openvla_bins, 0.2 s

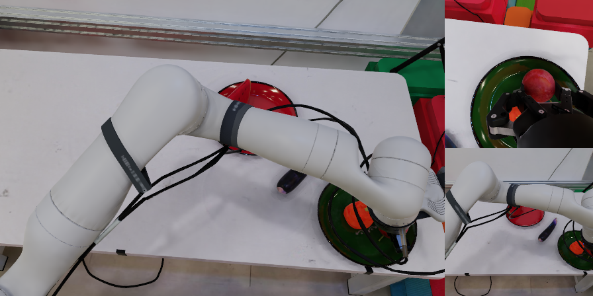R 379 172 780, 40 36 84, 13 89 -44, 58. Camera 796, 1 -51 -86

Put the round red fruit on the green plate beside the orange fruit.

128 128 128 129 128 128 213
